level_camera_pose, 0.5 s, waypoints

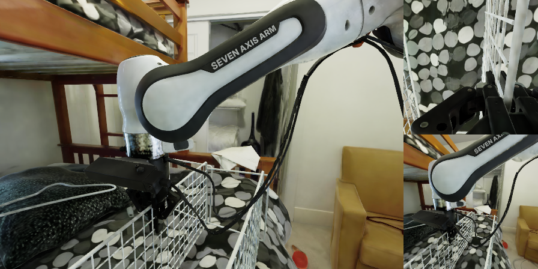R -100 287 379, 3 100 0, -91 3 41, 8. Camera 562, 0 21 98, 100 -1 0
R475572345503600500409503541008

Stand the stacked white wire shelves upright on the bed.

R484569357513597481445523580000
